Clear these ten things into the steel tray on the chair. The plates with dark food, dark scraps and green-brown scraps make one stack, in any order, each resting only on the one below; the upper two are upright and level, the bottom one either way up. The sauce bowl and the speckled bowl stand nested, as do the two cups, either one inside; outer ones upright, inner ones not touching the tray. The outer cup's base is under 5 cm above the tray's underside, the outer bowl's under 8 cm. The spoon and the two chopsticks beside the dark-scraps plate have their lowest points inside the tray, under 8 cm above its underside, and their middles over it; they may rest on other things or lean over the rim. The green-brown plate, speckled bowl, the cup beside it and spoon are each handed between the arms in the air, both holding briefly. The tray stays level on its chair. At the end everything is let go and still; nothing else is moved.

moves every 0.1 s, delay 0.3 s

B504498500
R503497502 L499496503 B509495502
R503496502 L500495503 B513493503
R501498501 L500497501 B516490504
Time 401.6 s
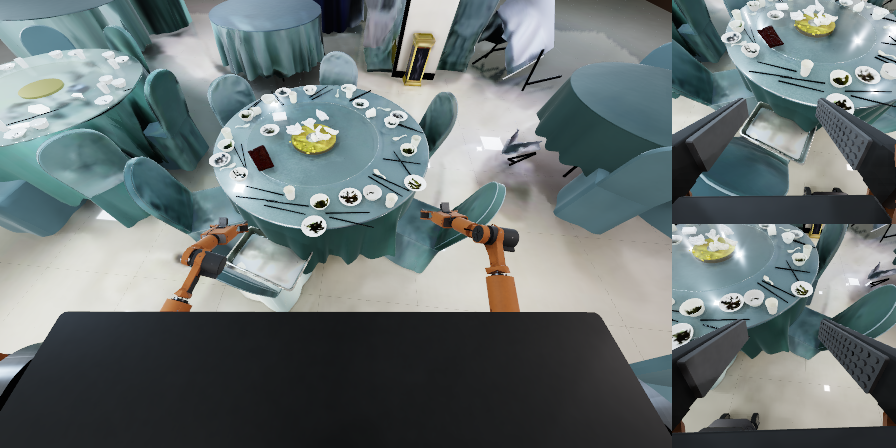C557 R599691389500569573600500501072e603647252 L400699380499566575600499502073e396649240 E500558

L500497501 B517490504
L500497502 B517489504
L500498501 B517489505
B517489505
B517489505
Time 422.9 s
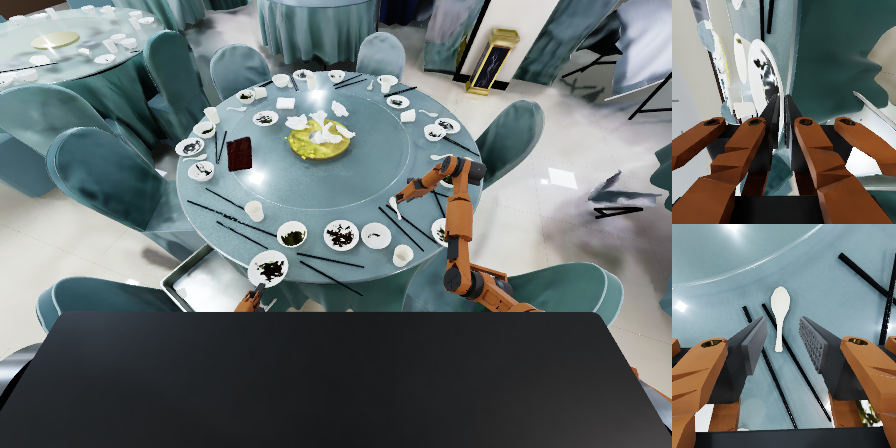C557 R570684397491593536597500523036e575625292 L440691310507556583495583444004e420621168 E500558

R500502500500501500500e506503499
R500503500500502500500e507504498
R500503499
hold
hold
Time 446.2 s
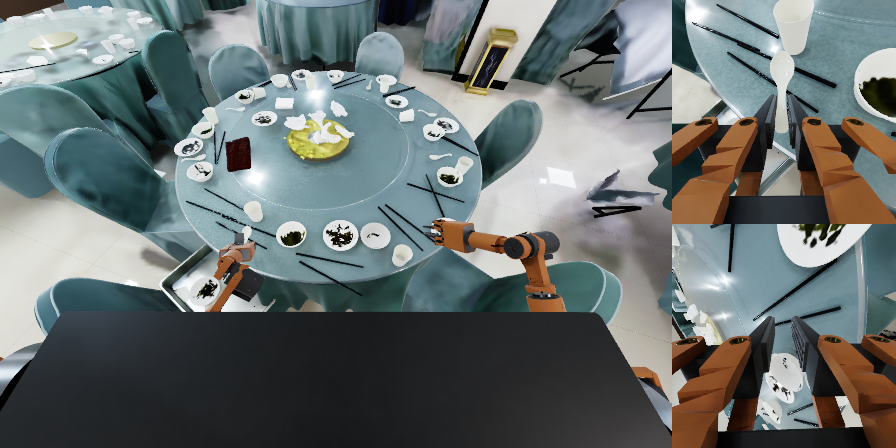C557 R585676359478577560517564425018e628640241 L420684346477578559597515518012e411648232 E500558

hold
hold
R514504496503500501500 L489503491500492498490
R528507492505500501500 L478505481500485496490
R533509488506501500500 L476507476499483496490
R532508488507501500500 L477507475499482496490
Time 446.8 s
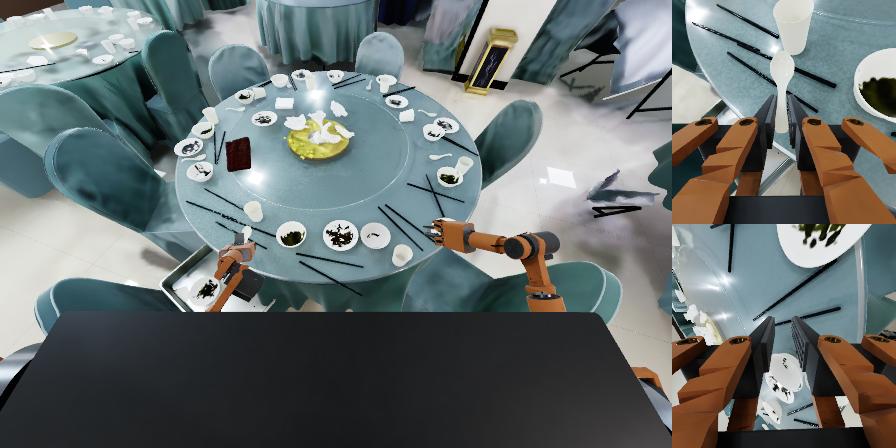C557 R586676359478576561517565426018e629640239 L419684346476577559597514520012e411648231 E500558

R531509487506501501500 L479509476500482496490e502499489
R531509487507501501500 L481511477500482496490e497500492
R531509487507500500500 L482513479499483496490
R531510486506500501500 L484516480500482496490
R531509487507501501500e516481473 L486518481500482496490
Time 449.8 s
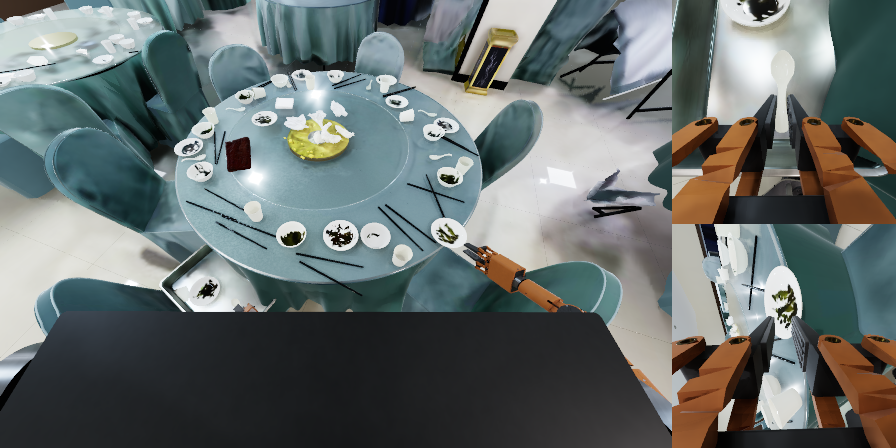C557 R622685345477554581514584448018e653619204 L399766305456584533560500580012e409647224 E500558

L500508501
L500507501
L501505501
L501505500
L500505501e495501508
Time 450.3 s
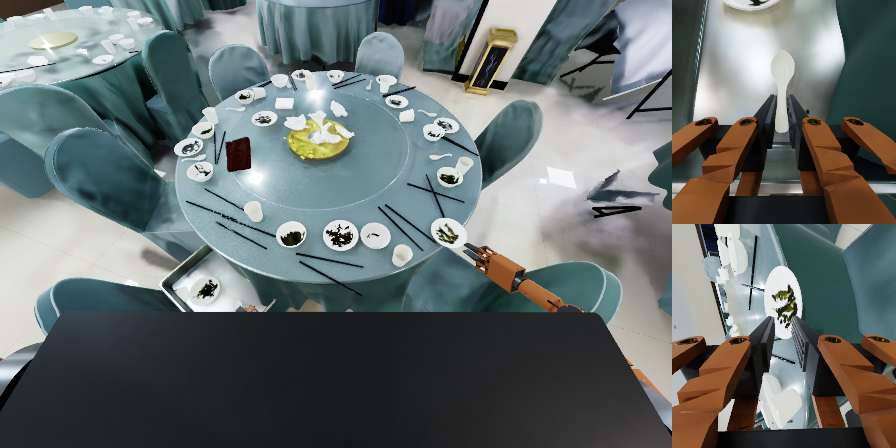C557 R622685345477554581514584448018e653619204 L399772305456584533560501580012e410648229 E500558

L500505501e494501508
L500505501
L500503500
hold
hold
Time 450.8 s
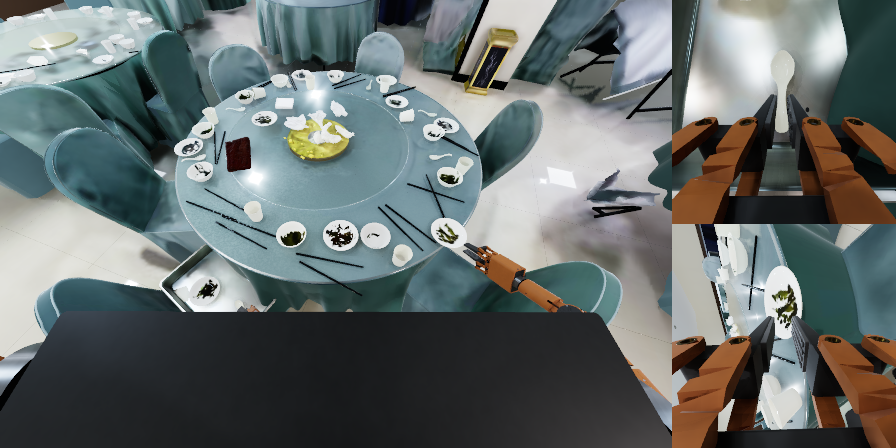C557 R622685345477554581514584448018e653619204 L400775305456584533560500580012e409648233 E500558

hold
hold
L500501501500500499514
L500500500500500500511
L500500500500500500509
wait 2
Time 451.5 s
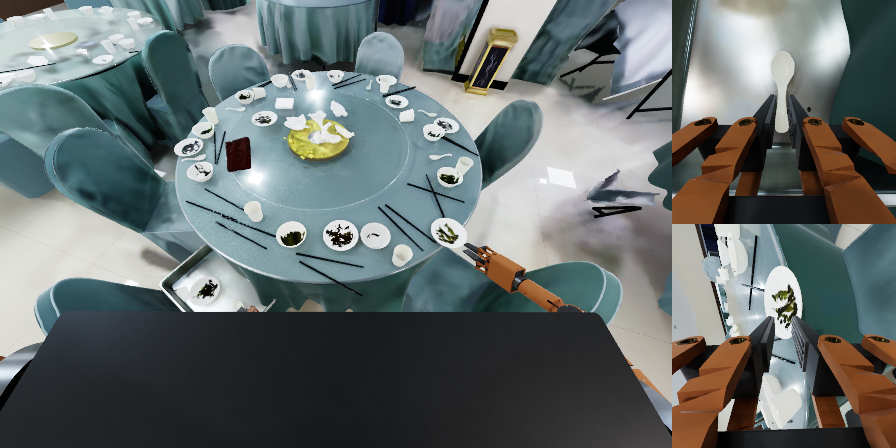C557 R622685345477554581514584448018e653619204 L399775305456584533560500580016e409648233 E500558

hold
hold
L505487496
L510474491
L506461493
L500450498
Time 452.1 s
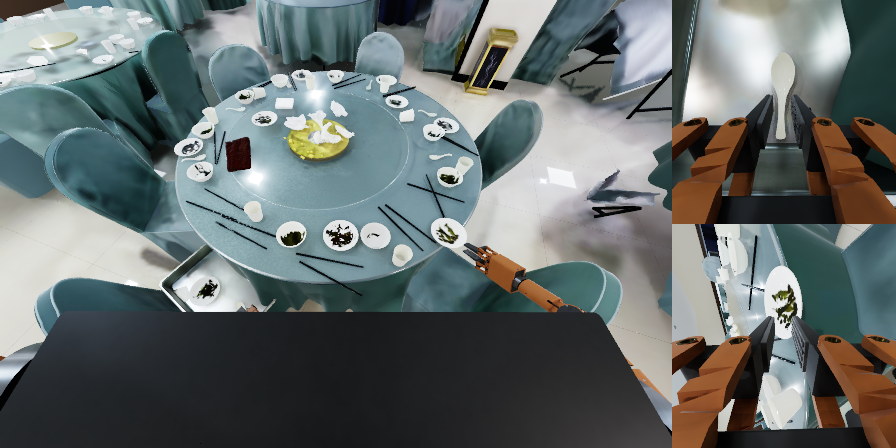C557 R622685345477554581514584448018e653619204 L400774305456584533561500580021e409648232 E500558

L492450505
L486453512
L481454518
L480455521
L479455521
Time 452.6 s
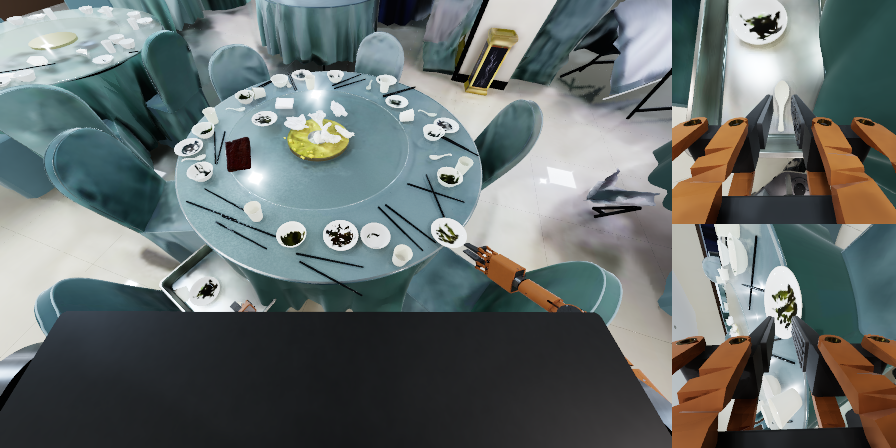C557 R622685345477554581514584448018e653619204 L400750306457584533561500579021e406646217 E500558

L479456521
L480455522
L480455523
L479455523e496502518
L479454523e498502521
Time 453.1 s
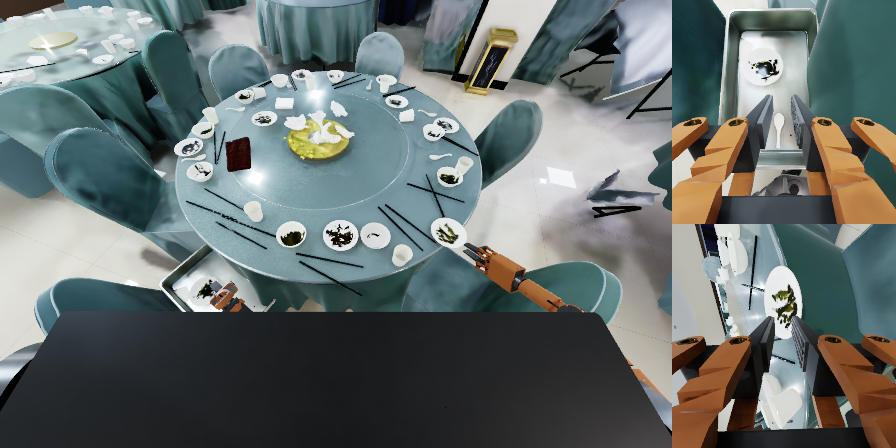C557 R622685345477554581514584448018e653619204 L389725317457584533561501579021e399646218 E500558

L480455523
L480455524
L480454524
L480454523
L479454523e498497537
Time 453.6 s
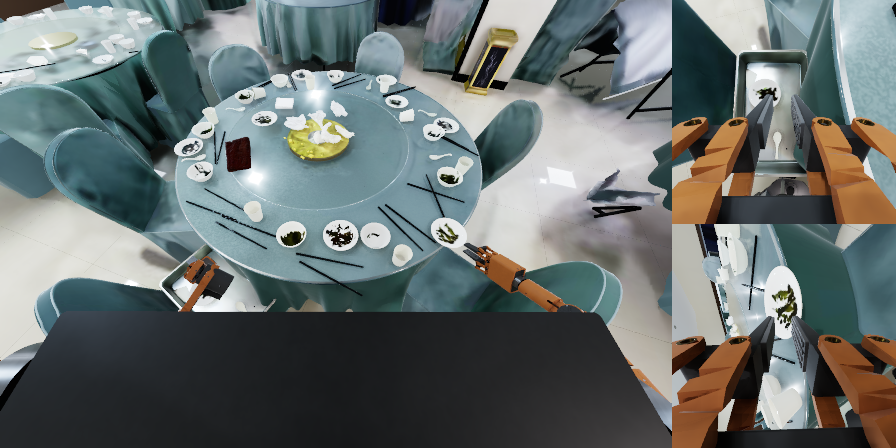C557 R622685345477554581514584448018e653619204 L378701330457584532561501579021e396646230 E500558

L479453524e499495540
L481454524
L481455523
L489475513
L497494504e503499506
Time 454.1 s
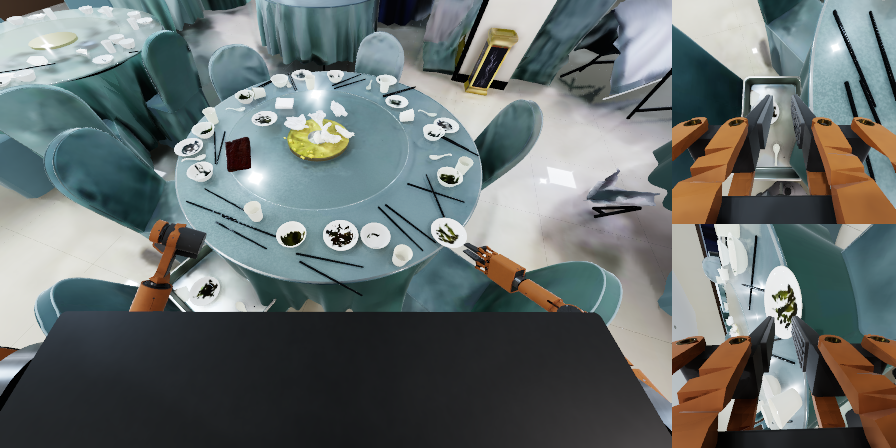C557 R622685345477554581514584448018e653619204 L366676342457584532561501580021e392645248 E500558

Le505501500
hold
hold
hold
L502501501500501501500e501501500
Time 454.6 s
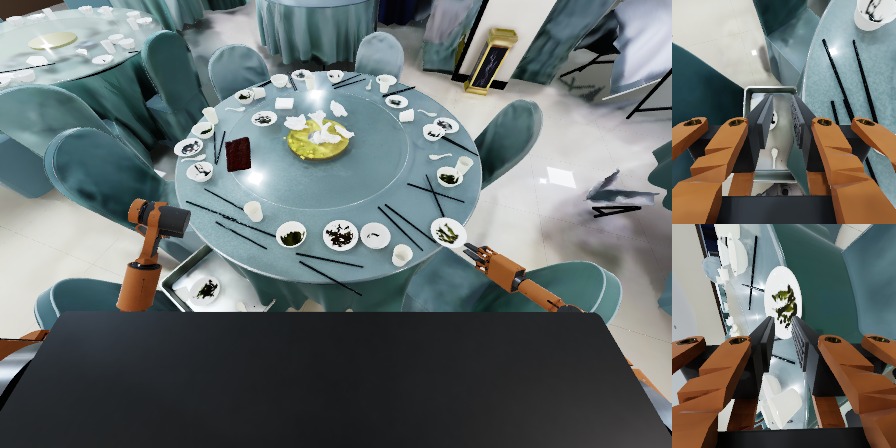C557 R622685345477554581514584448018e653619204 L362666347457584533560500580021e390642258 E500558

L506502504499505503500e502501499
L511504509498511504500e502501498
L517506513497516506500e503502497
L523507516496520509500e504502497
L531509518495524511500e505503496
L538510520495527512500e506503494
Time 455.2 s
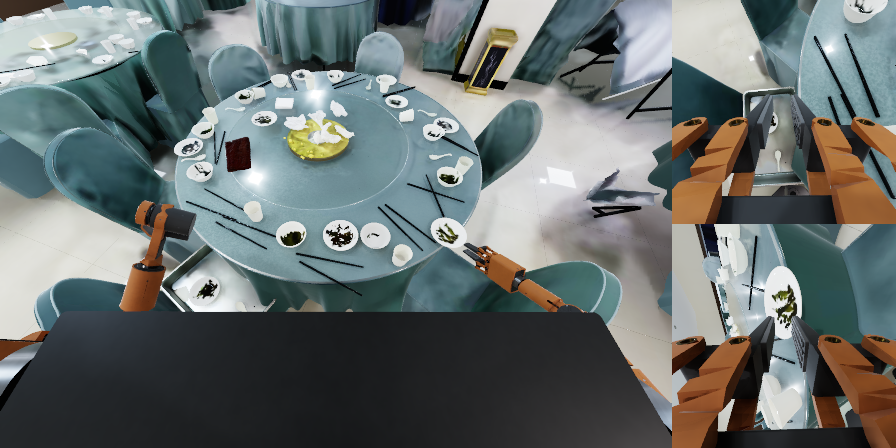C557 R622685345477554581514584448018e653619204 L366667350456582536569505572021e391643257 E500558

L546511520496530513500e506504493
L553512519496533515500e506504491
L561513516496536517500e508504491
L568512513497537517500e509504490
L574511509498537517500e509504491
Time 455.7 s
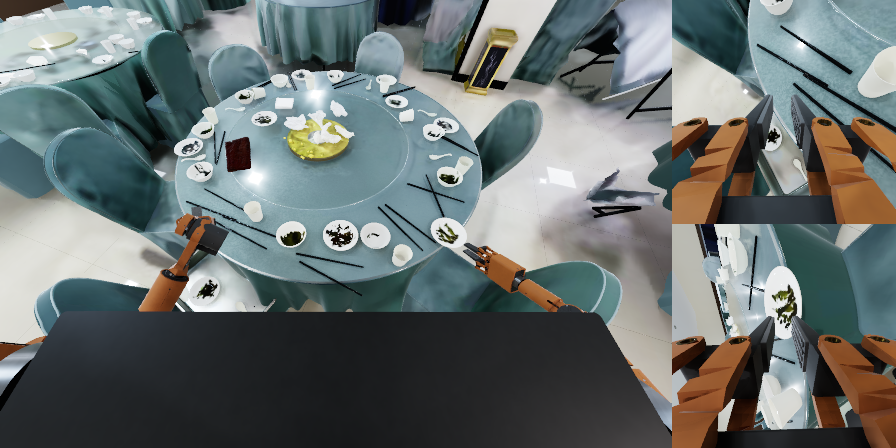C557 R622685345477554581514584448018e653619204 L386672360461576551592530526021e393644254 E500558

L580509504499538518500e509504491
L584508497501538518500e509504489
L586506490503537517500e509504488
L585505484504536517500e509503489
L583503479505535516500e508503490
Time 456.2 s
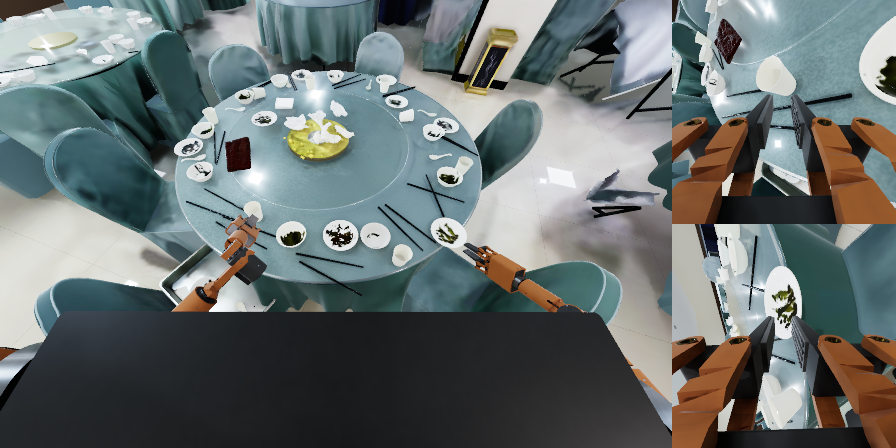C557 R622685345477554581514584448018e653619204 L427678366481568570570560461021e398646250 E500558

L579500475506532514500e508502490
L572498472507528512500e508502491
L564497471507525511500e507502492
L555497473506522509500e506501493
L544496476506517506500e504501494
